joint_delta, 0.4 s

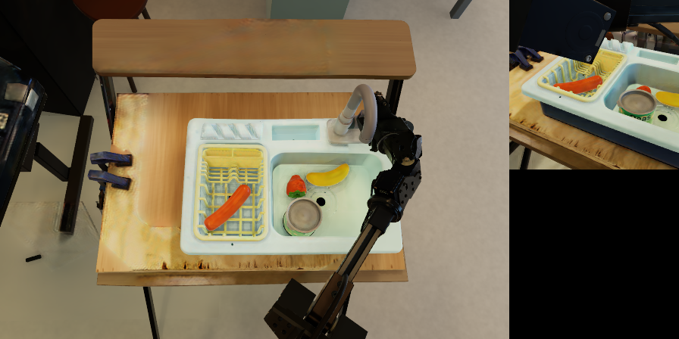R joints -35 27 -21 60 46 16, 482 -213 144, 86 12 -50, 50 8 86, 42. Camera 145 3 766, 34 -3 -94, 0 -100 4

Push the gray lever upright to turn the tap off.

R466463544471538499501
